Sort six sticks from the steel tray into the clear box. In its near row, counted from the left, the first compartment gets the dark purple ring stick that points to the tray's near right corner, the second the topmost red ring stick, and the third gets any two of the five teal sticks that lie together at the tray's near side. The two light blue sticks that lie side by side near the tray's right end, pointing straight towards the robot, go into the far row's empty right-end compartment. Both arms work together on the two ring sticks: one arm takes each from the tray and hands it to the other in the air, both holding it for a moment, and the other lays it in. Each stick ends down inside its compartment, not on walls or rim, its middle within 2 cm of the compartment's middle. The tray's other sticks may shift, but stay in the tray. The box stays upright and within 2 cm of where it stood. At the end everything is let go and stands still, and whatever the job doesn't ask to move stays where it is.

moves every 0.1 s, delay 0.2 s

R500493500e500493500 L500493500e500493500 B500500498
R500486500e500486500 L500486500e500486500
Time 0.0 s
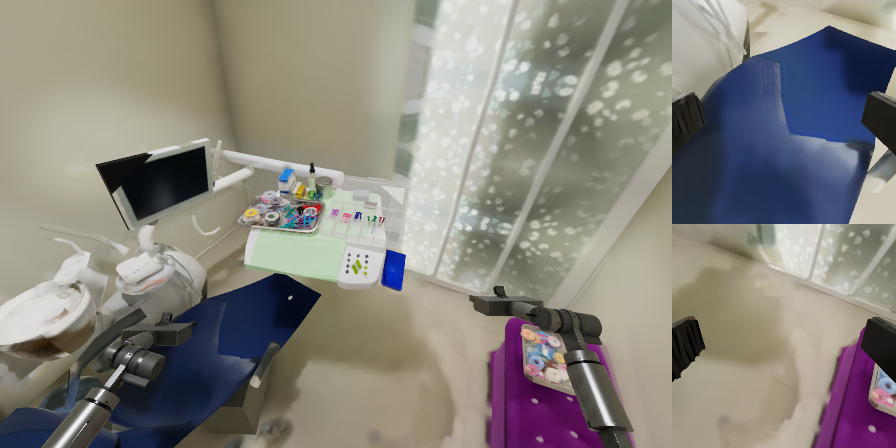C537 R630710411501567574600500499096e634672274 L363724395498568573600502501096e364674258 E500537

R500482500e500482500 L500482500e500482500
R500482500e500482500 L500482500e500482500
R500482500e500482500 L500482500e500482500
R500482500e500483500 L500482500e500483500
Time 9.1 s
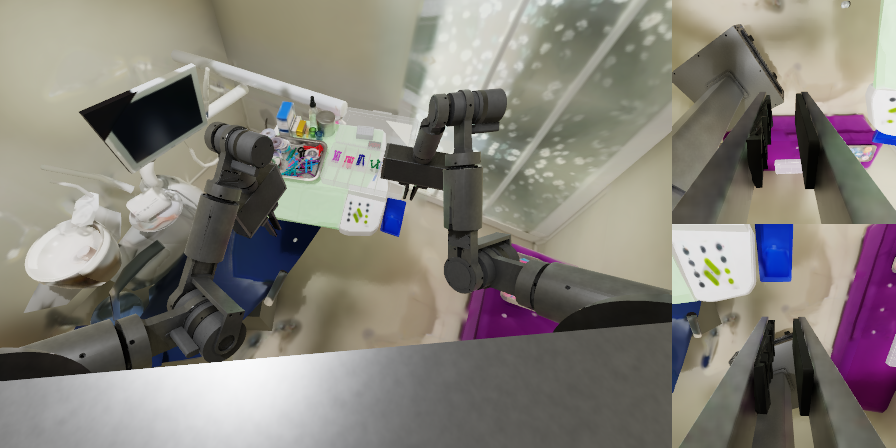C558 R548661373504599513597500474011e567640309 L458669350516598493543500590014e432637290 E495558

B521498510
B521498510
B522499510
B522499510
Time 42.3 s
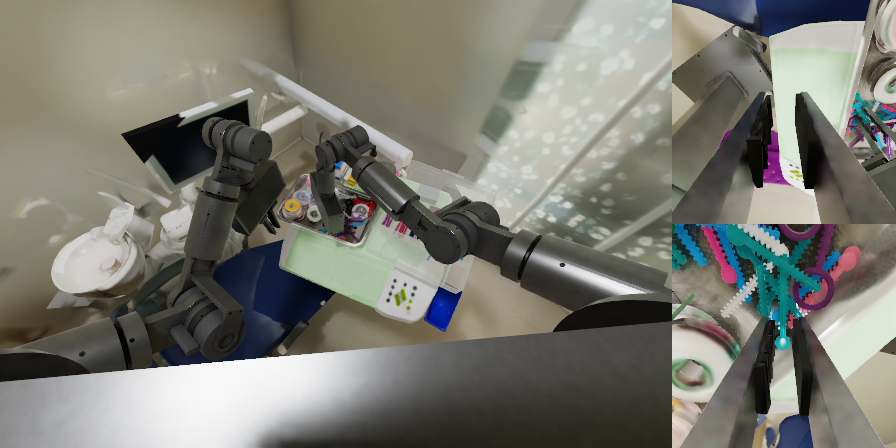C558 R491698368498600499534500406011e553622315 L458668348516598493543500590013e432638289 E495558

R501508500
R500504500
hold
hold
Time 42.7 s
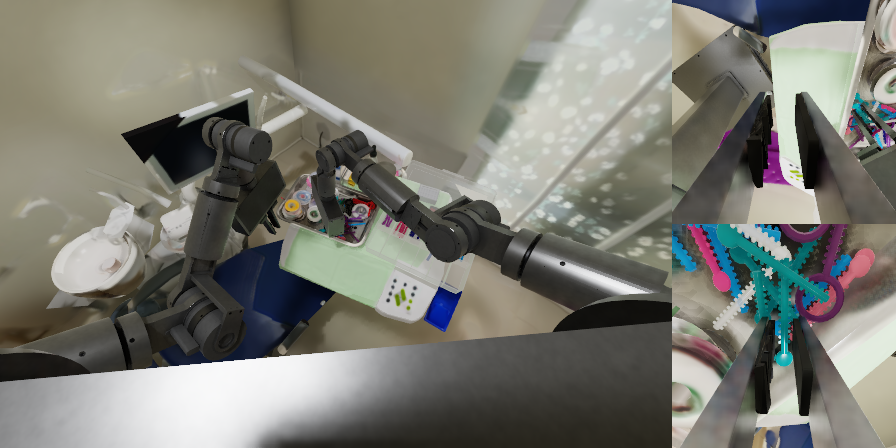C558 R492702368499600499534500406011e553621316 L458668348516598493543500590013e432638289 E495558

hold
R500500500500501500495
R500500500500500500495
R500500500500500500495
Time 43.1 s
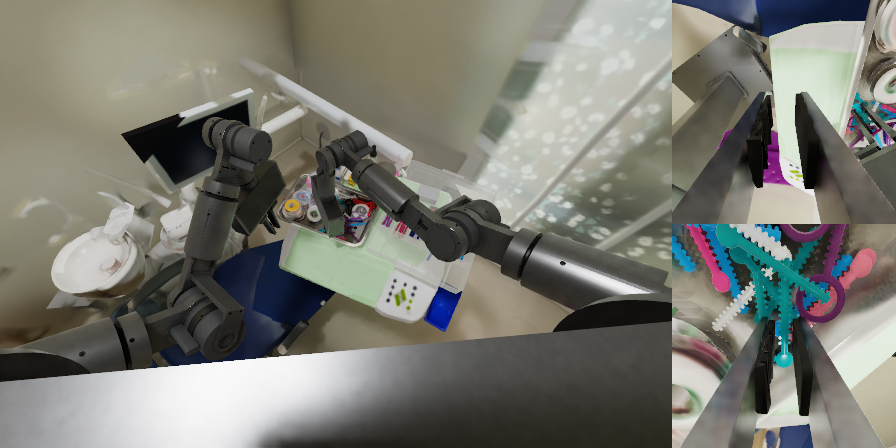C558 R492702368499600499533500406006e553621316 L458668348516598493543500590013e432638289 E495558

R500500500500500500495
R500500500501500500495
R500500500500500500508
hold
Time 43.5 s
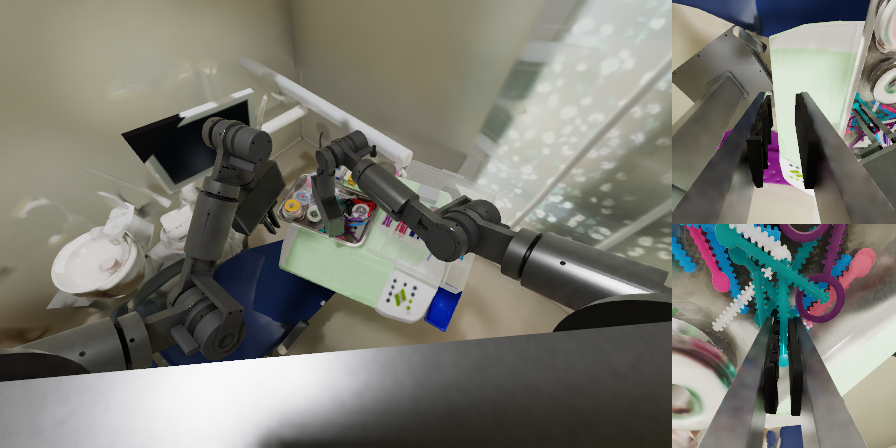C558 R492702369498600500533500406005e553621316 L458668348516598493543500590013e432638289 E495558

hold
hold
hold
R501500500499500504500
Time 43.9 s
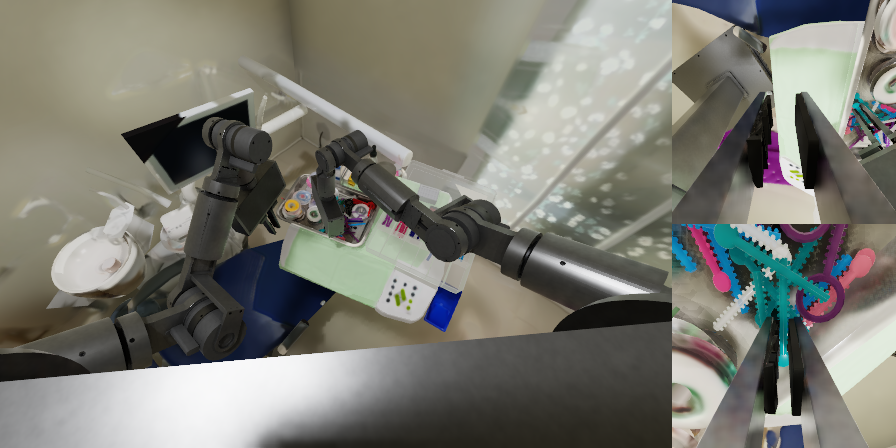C558 R492702368498600499533500406006e553622316 L458668348516598493543500590013e432638289 E495558

R501498500498500508500
R502499500497500509500
R501499500496500509500
R501499500496500509500
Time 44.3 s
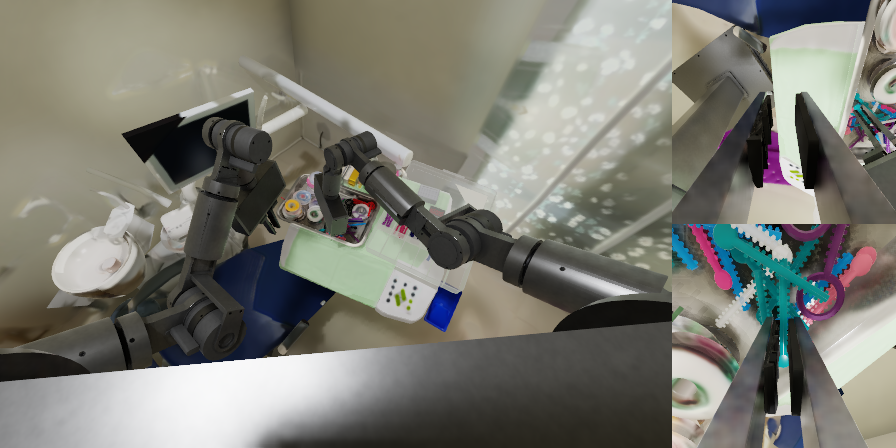C558 R492701369489599497533501406005e556627314 L458668348516598493543500590013e432638289 E495558

R502498501497500509500
R502497501496501511500
R501497500495501513500
R499497499496500513500e516515500
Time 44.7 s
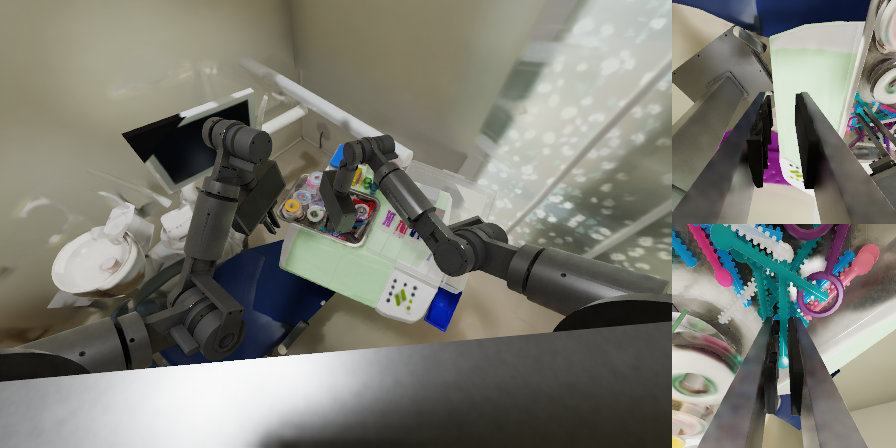C558 R492699369474596491533500406005e561633312 L458668348516598493543500590013e432638289 E495558

R497496499496500512500e515513501
R492492498499500501500
R486487495503500491500
R489484496505500488500
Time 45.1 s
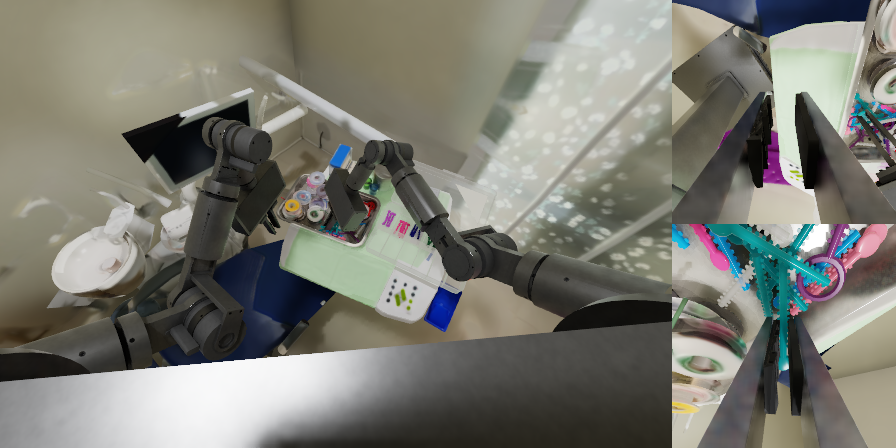C558 R491697368462592487532500405005e564635312 L458668348516598493543500590013e432638289 E495558

R495486499504500489500
R497492500502500494500
R499497500
hold
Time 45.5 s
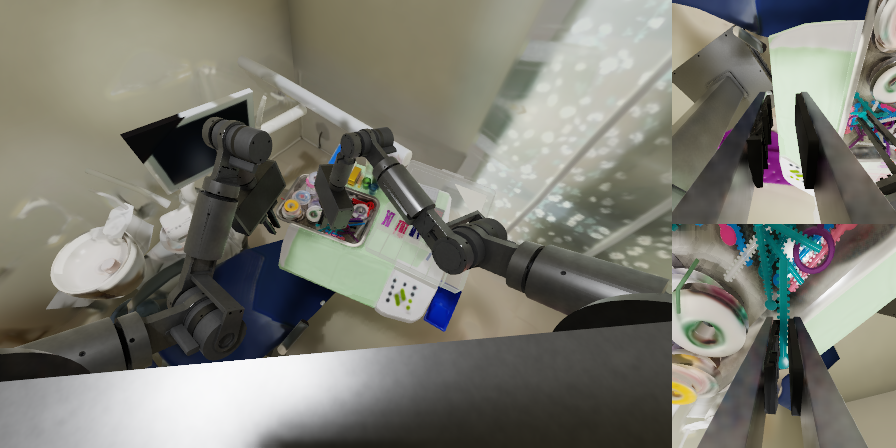C558 R487692367476597492533500406005e559630313 L457668348516598493542500591013e432638289 E495558

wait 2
R509500497501497499500
R518498494502494498500
R524498492502493497500
R526498491503493497500
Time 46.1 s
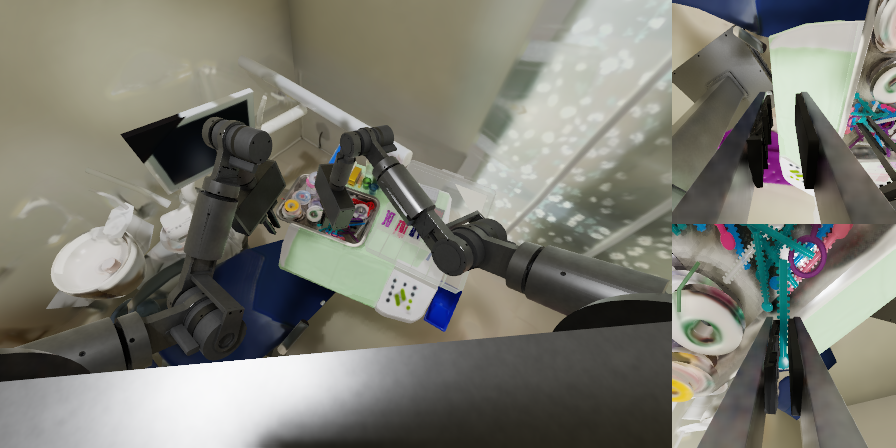C558 R491691366478597492537501407005e559632312 L458668348516598493543500590013e432638289 E495558

R527498491503493497500
R527498490502492497500e516517496
R527498491503492497500e518517498
R528499492503492496500
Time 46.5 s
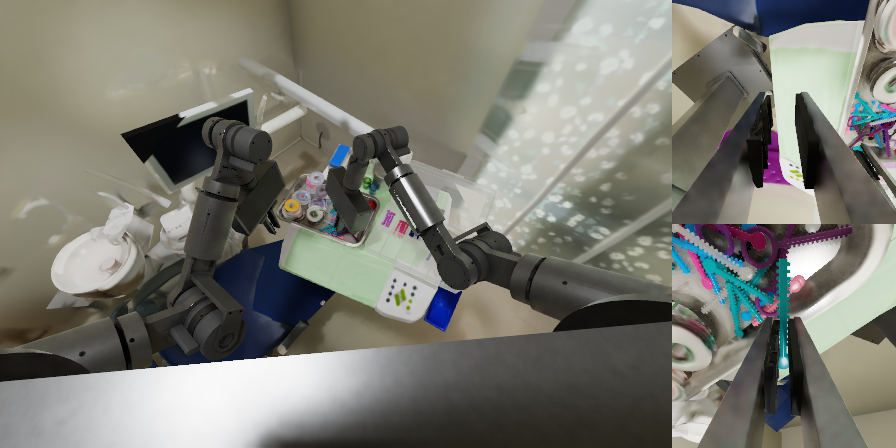C558 R501690362482598493546502411005e563638308 L458668348516598493543500590013e432638289 E495558

R527499491502492496500
R526499492503493497500
R527500491503493497500
R528500491503492497500
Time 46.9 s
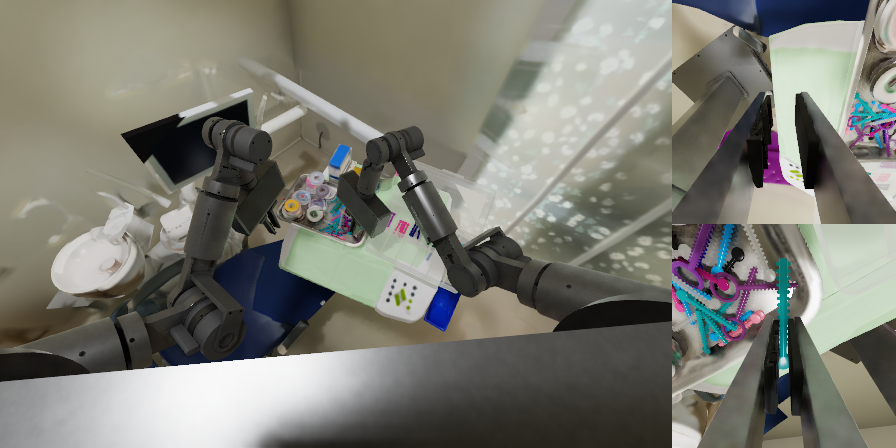C558 R514688358489599496558503418005e571645306 L458668348516598493543500591013e432638289 E495558

R527500491503492497500
R527501491502493496500
R527502491502493496500
R527502491503492497500
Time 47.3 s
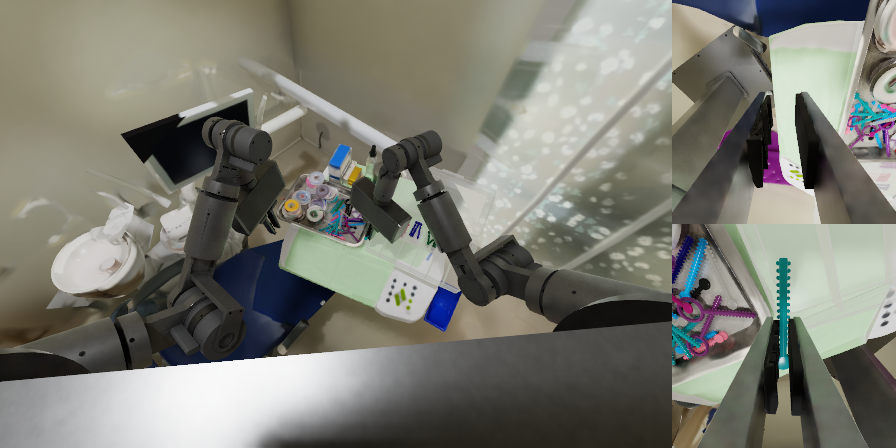C558 R525688354493600499566503425005e577651304 L458668348516598493543500590013e432638289 E495558

R528502491503492497500
R528502491503492496500
R527502491503492496500
R527502491502493497500
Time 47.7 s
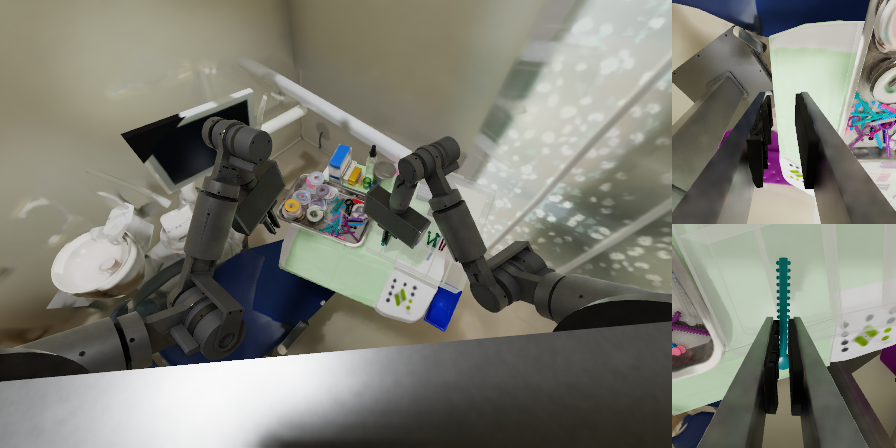C558 R536688350499600502574503433005e586655302 L458668348516598493543500590013e432638289 E495558

R527503492502493497500
R527503492503492497500
R520512494502494497500
R513521497501497498500
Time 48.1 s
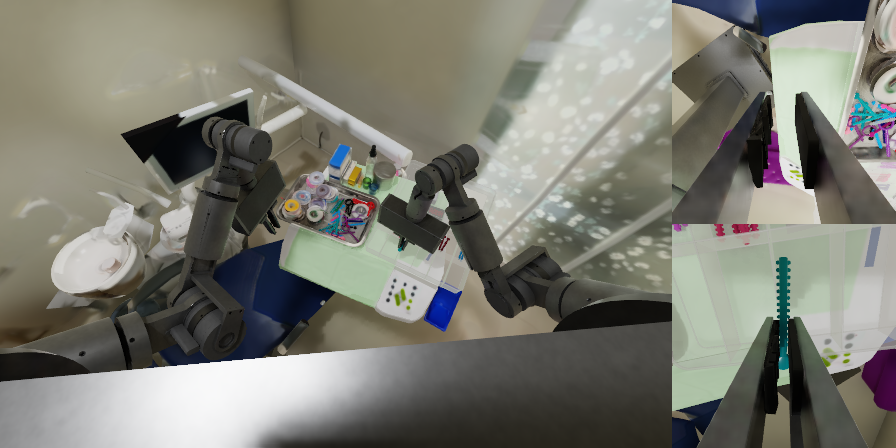C558 R548689346503600506582501442005e595659300 L458668348516598493543500590013e432638289 E495558

R507526498
R503529499
R501522500
R501515500
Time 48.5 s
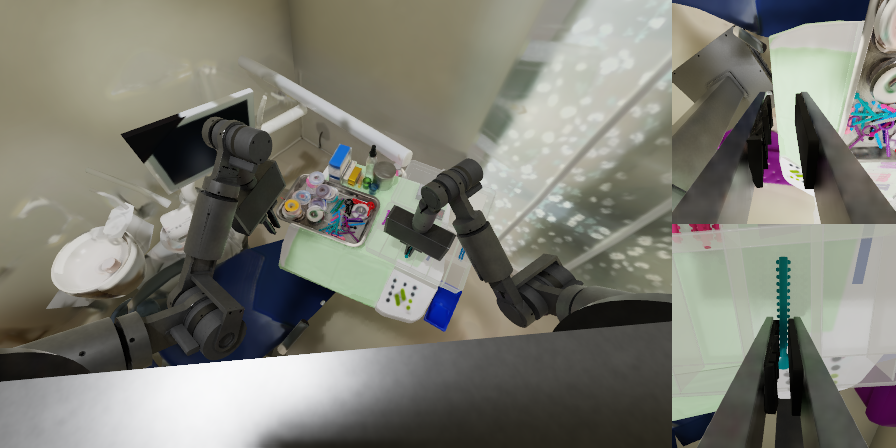C558 R552699345504600508584501446005e602663296 L458668348516598493543500590013e432638289 E495558

R501508500
R501502499
hold
hold
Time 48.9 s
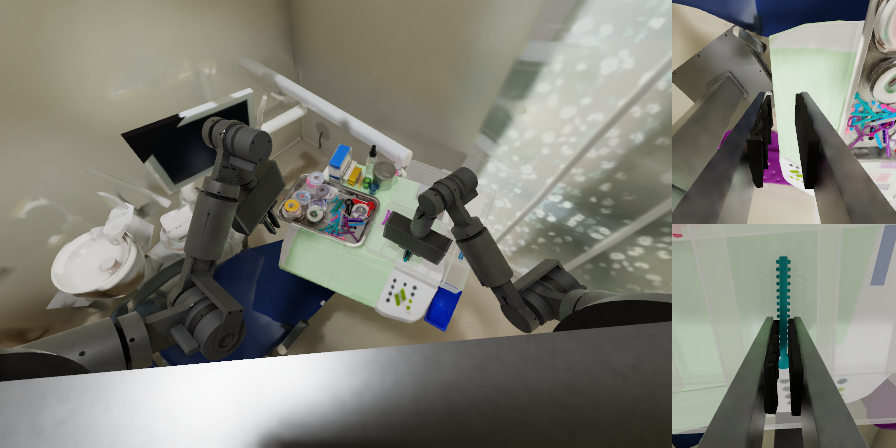C558 R553703345505600508584500446005e603664294 L458668348516598493543500590013e432638289 E495558

hold
R500501500500500500514
R500500500500500500505
R500500500500500500495
hold
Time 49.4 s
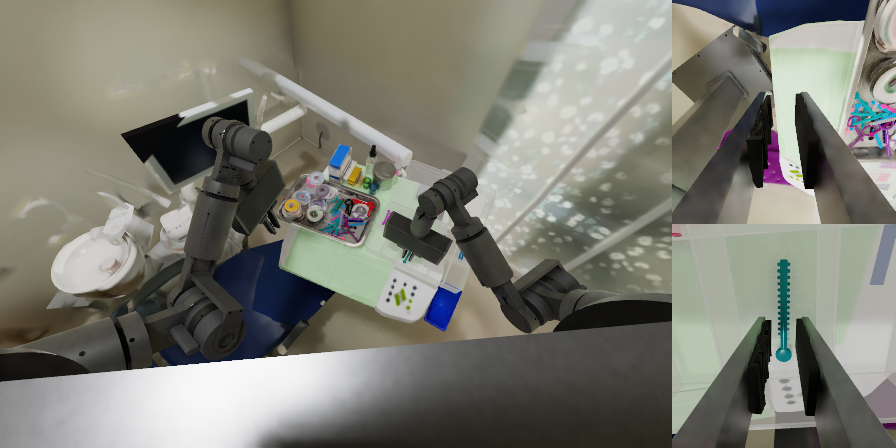C558 R553703345505600508584500446014e603664294 L458668348516598493543500590013e432638289 E495558

hold
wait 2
R500490500
R500479500
R499472501
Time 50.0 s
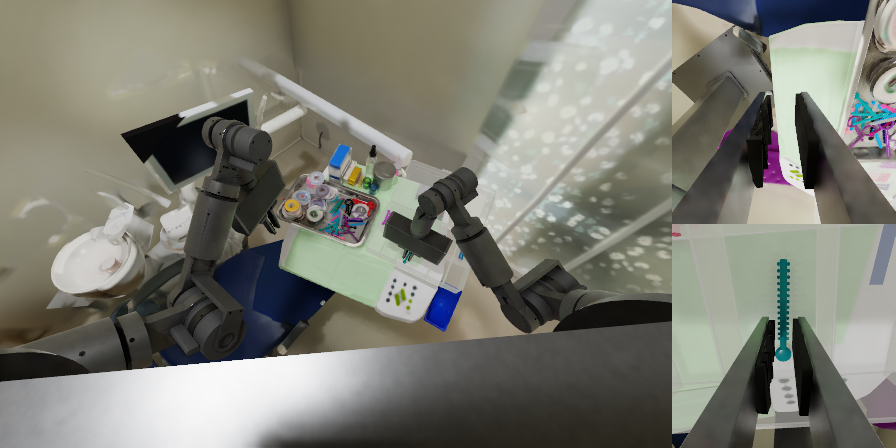C558 R553702345505600508584500446011e603664294 L458668348516598493543500590013e432638289 E495558

R498470501
R482478508499504501500
R467487514498508503500
R452493518498512504500
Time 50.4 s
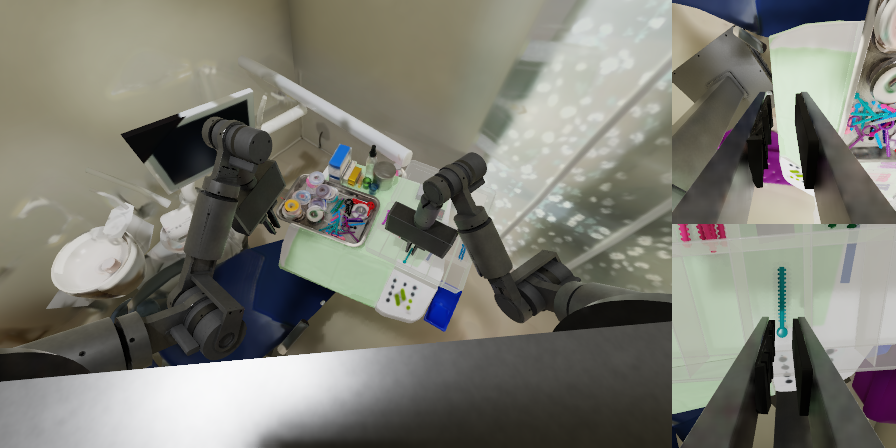C558 R551691345505600507583500445011e598661299 L458668348516598493543500590013e432638289 E495558

R441498521497515504500
R437500521496515504500
R438500521497514504500
R438502522497514504500
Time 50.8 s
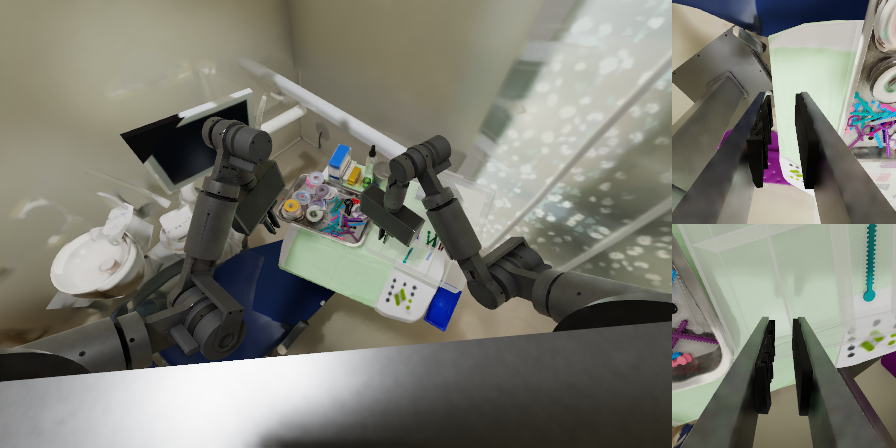C558 R530689354501600503571501429011e581652304 L458668348516598493543500591013e432638289 E495558

R438504522496515504500
R441506520496514504500
R445507519497513504500
R459506514498510503500
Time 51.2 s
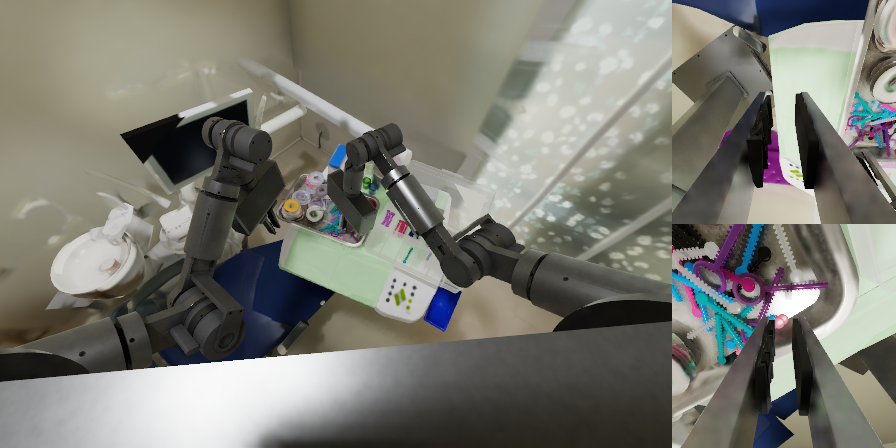C558 R504692364495600498552501415010e563636311 L458668348516598493543500591013e432638289 E495558

R471503509498507502500
R486501505499503501500
R497499501
hold
